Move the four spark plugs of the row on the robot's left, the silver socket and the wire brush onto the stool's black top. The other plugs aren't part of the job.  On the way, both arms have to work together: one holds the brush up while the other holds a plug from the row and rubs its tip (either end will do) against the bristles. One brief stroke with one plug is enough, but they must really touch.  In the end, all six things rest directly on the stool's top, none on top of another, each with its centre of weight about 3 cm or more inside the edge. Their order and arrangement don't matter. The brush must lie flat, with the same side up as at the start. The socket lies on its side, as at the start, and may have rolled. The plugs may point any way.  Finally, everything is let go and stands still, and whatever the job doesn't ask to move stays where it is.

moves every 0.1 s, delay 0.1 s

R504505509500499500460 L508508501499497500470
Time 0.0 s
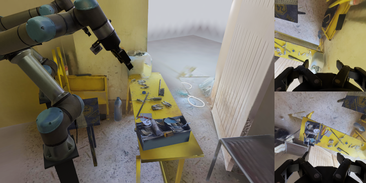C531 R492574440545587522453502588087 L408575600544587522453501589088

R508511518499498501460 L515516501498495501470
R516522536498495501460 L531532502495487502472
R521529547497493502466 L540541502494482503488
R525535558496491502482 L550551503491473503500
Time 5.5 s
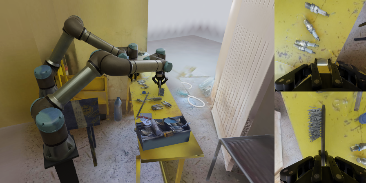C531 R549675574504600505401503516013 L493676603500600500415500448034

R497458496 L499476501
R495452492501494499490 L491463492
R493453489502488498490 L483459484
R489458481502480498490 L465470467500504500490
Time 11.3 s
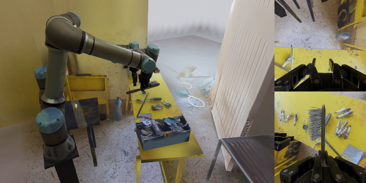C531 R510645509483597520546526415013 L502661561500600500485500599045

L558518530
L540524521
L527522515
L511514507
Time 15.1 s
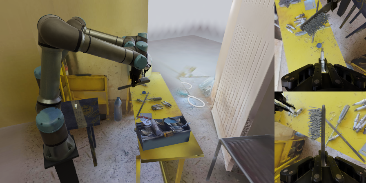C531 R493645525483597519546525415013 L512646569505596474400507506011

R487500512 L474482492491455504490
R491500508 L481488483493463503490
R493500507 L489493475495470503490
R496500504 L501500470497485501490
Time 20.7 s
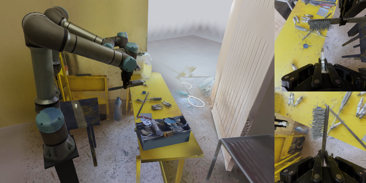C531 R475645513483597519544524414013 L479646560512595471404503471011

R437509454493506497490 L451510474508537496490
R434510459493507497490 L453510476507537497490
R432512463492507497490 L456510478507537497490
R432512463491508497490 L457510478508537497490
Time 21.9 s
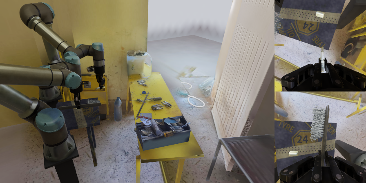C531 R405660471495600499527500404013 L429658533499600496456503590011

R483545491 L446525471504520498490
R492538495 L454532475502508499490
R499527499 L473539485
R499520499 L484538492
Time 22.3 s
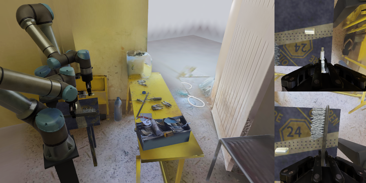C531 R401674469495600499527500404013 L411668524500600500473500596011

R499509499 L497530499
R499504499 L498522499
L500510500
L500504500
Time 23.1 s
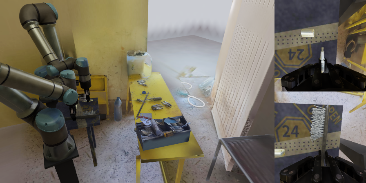C531 R401676469495600499527500404013 L410677523500600500473500596011

R500490499500500500523 L501488500500500500515
R500479500499500500513 L501476500500500500506
R501462500 L511463506
R501453500 L520459512
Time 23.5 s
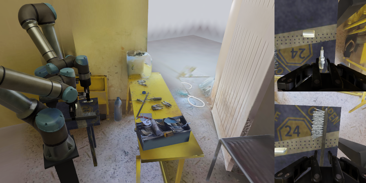C531 R401670469494600498527499404036 L411670524499600500473499596026

R503447498 L541468524499504499500
R505448497 L554481531500508500500
R513453491 L565494539500514500500
R518457487 L567497539500516500500
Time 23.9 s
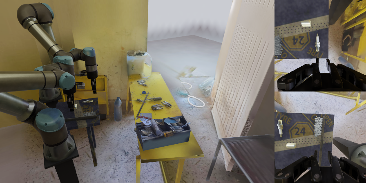C531 R402652468494600498527500404036 L429662534500600500481500598026

R528465479 L568499541500518500500
R532469476 L569499540500519500500
R538478471 L568499540500520500500
R540482470 L568499541500521500500
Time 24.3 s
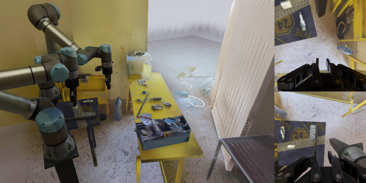C531 R413640460494600498527500404036 L453661549500600500505500600026

R541486468 L568499540500520500500
R541485469 L568499540500520500500
R541486469 L568500540500517500500
R541486469 L568500540500516500500
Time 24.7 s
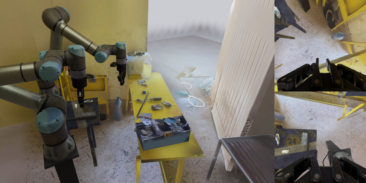C531 R428635449494600498527500404036 L478661563500600500530500595026

R533489474 L568501540500510500500
R525491480 L568501541500507500500
R512495490 L564510538
R506498495 L560518536
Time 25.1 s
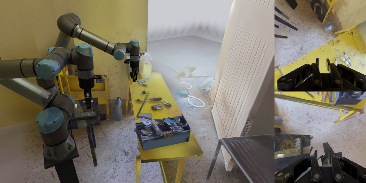C531 R438632441494600498527500404036 L503661578500600500540500592026

L541524525
L527523517
L510515506
L506506503
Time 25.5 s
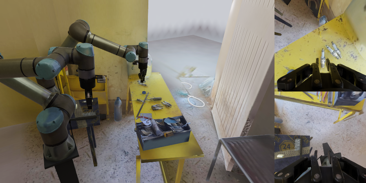C531 R439632441494600498527500404036 L515669585500600500540500592026

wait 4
L499506501
L499512500500499500500
L499515500
L499513500
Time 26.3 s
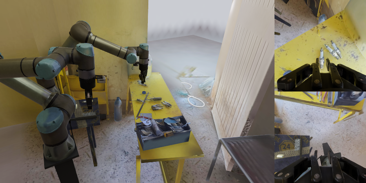C531 R439632441494600498527500404036 L515672586500600500539500592026

L499511500
L499511499
L499508499
L499504500
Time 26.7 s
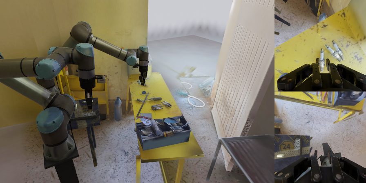C531 R439632441494600498527500404036 L514676586500600500539500592026

hold
hold
hold
L500501500500500500474
L500501500500500500474
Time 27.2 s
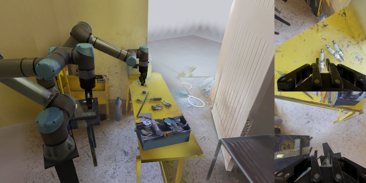C531 R439632441494600498527500404036 L514676586500600500539500592025

L500500500500500500475
L500500500500500500489
L500489499500500501489
L499478499500500501489
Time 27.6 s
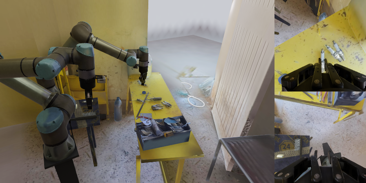C531 R439632441494600498527500404036 L514676586500600500539500592011

L492465494
L485459488
L466467475500498499490
L453479466500497499490
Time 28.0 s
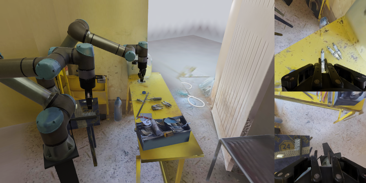C531 R439632441494600498527500404036 L509663582499600500539500592011

L442491458500492499490
L441495457500490500490
L438498456500486500490
L438499456500485500490
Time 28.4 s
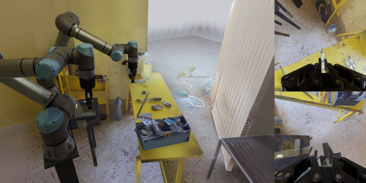C531 R439632441494600498527500404036 L487662567499600500527500596011

L439499455500483499490
L439499456500482500490
L439498456500482500490
L439498456500482500490
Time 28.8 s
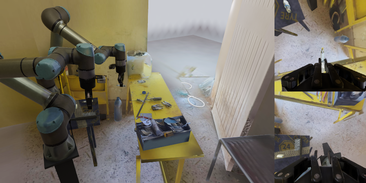C531 R439632441494600498527500404036 L465662551499600500505500600011

L439499456500483499490
L439499456500483499490
L438499456500485500490
L439499456500486500490
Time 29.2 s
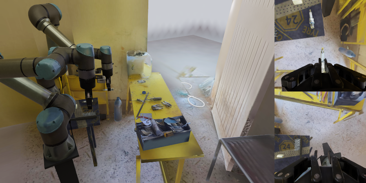C531 R439632441494600498527500404036 L443662534500600500484500599011

L439500456500490500490
L439501456500492499490
L446510462500496499490
L454519468
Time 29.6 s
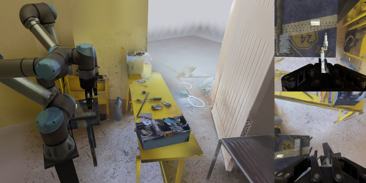C531 R439632441494600498527500404036 L421663519500600500473500596011

L472531480
L484535488
L495530497
L498521499
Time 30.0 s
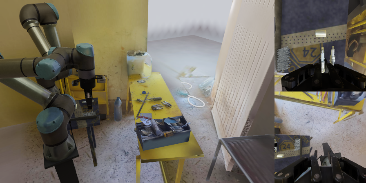C531 R439632441494600498527500404036 L413675513500600500473500596011

L500510500
L500504500
hold
hold
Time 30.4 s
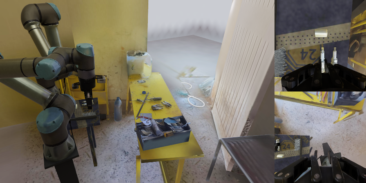C531 R439632441494600498527500404036 L413677513500600500473500596011

hold
L500500500500500500514
L500500500500500500514
L501488500500500500513
L501476500
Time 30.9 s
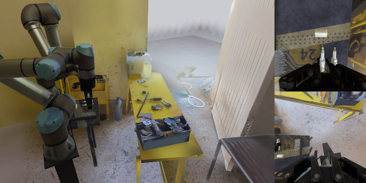C531 R439632441494600498527500404036 L413677513500600500473500596025

L510462507
L519459515
L538468531
L549481541500499500500
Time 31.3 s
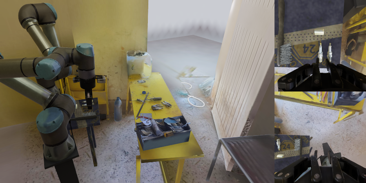C531 R439632441494600498527500404036 L419663518500600500473500596024

L559493551500498500500
L560495551500497500500
L561497552500496500500
L560498552500496501500
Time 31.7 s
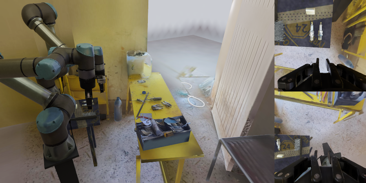C531 R439632441494600498527500404036 L441661537500600500470500595024

L560498552500496501500
L560498552500497500500
L561498552500496500500
L561498553500496500500
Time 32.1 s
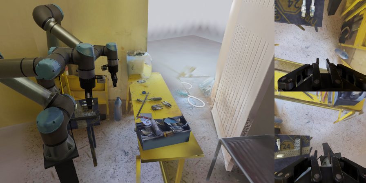C531 R439632441494600498527500404036 L463660556500600500465500594024

L561498553500497500500
L560498552500498500500
L560499552
L561499552500498500500
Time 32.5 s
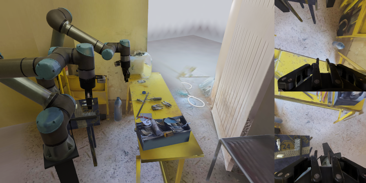C531 R439632441494600498527500404036 L485659575500600500462500593024

L557509550
L553517546
L537524533
L525523522
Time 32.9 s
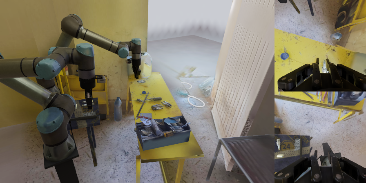C531 R439632441494600498527500404036 L504663592500600500461500592024

L510515509
L505506504
hold
hold
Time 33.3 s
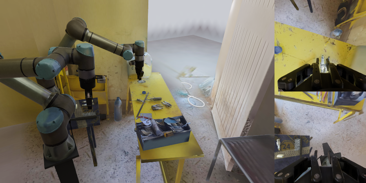C531 R439632441494600498527500404036 L506667594500600500461500592024

hold
L492506497
L485512494
L484517494
L491516495
L497515497
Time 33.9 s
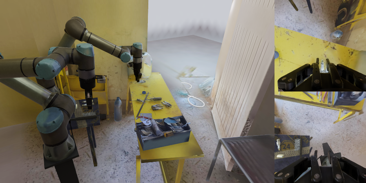C531 R439632441494600498527500404036 L502672593500600500461500592024

L498515498
L505510501
L510505503
L515501505
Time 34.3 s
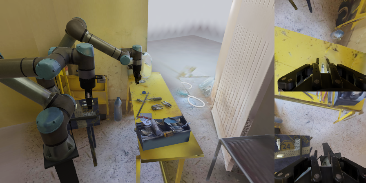C531 R439632441494600498527500404036 L503676593500600500461500592024

L514501507
L514501507
L514501507
L514500506
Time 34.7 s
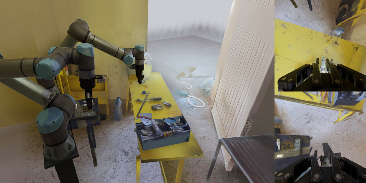C531 R439632441494600498527500404036 L508676595500600500461500592024

L513501506
L508501504
L503501502
hold
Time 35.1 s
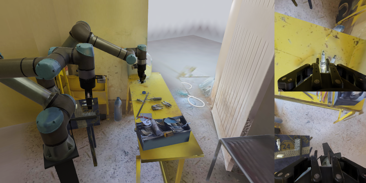C531 R439632441494600498527500404036 L511676596500600500461500592024

hold
L500500500500500500476
L500500500500500500476
L500500500500500500477
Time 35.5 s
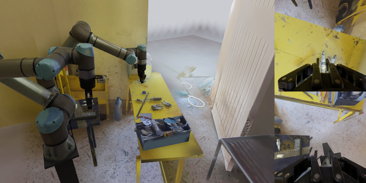C531 R439632441494600498527500404036 L511676596500600500461500592010

L500500500500500500490
L500488500500500500490
L499476500500500500490
L491463491
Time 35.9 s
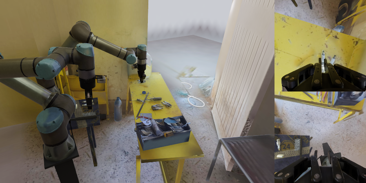C531 R439632441494600498527500404036 L511673596500600500461500592010

L483459483
L465470465
L453483455
L443495446500501500490
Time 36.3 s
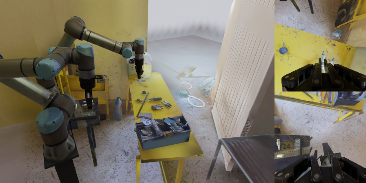C531 R439632441494600498527500404036 L500662586500600500461500592010

L443497445500502500490
L442499444500503500490
L442499443500503500490
L441499444500503500490
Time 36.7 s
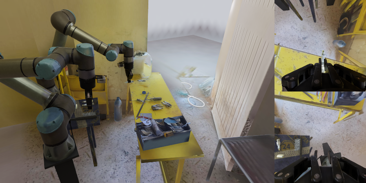C531 R439632441494600498527500404036 L479662566499600500464500593010

L442500444500504500490
L441500444500504499490
L442500444500504499490
L441500444500503500490
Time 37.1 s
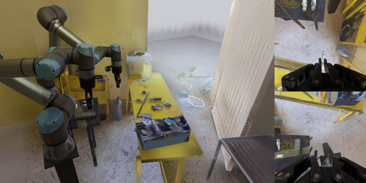C531 R439632441494600498527500404036 L458662546500600500468500595010

L442500444500503500490
L441500444500503500490
L442500444
L442500445500502500490
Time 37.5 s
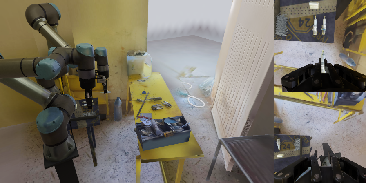C531 R439632441494600498527500404036 L437662525499600500472500596010

L441500444
L447509450
L453519456
L471532472
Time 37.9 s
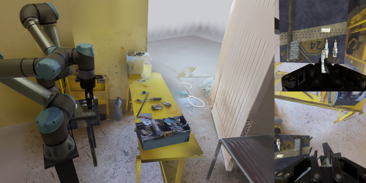C531 R439632441494600498527500404036 L418665506499600500473500596010

L483537484
L495533496
L497524498
L499511500
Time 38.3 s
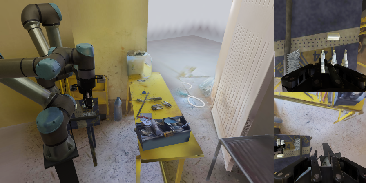C531 R439632441494600498527500404036 L414676502500600500473500596010

L499505500
hold
hold
L500500500500501500530
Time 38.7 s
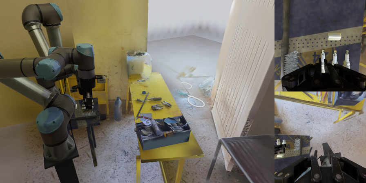C531 R439632441494600498527500404036 L414677502500600500473500596010

L500499500500501500530
L500489500500500500530
L500478500500500500519
L508465506500500499506
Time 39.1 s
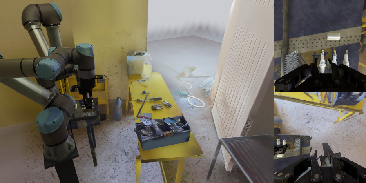C531 R439632441494600498527500404036 L414674502499600500473500596040

L514460512
L530468528
L541479539499501500500
L551492549500503500500
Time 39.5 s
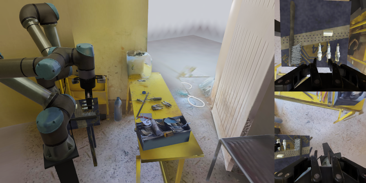C531 R439632441494600498527500404036 L423663511500600500474500596040

L553496550500505500500
L554499552500506500500
L554499553500507501500
L554499552500507501500
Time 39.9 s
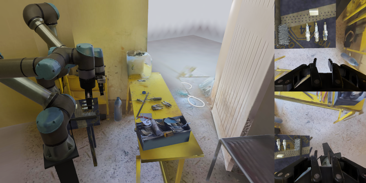C531 R439632441494600498527500404036 L442661530500600500480500598040

L554499552500507500500
L554499553500507500500
L554499553500508500500
L555500552500508500500
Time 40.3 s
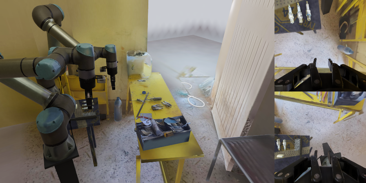C531 R439632441494600498527500404036 L461661549500600500490500599040

L554500552500507500500
L554500552500506500500
L554499553500506500500
L553500553500505500500
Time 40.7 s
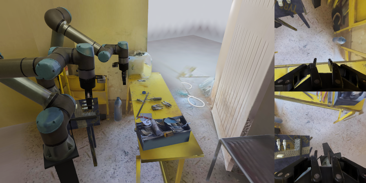C531 R439632441494600498527500404036 L481661568500600500498500600040

L553500553500504501500
L553501552
L554502552
L550511548
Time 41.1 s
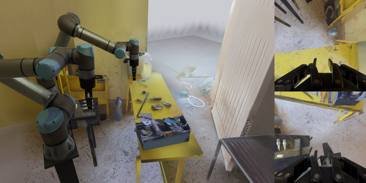C531 R439632441494600498527500404036 L500661587500600500502500600040

L546519545
L531524532
L520522521
L507514509
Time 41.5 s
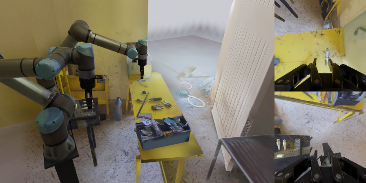C531 R439632441494600498527500404036 L513668599499600500502500600040

L504506505
hold
hold
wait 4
L500500500500500499520
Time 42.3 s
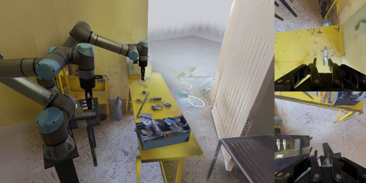C531 R439632441494600498527500404036 L514669601499600500502500600040

L500500500500500500520
L498506500500501500519
L497511500500502500506
L496516500
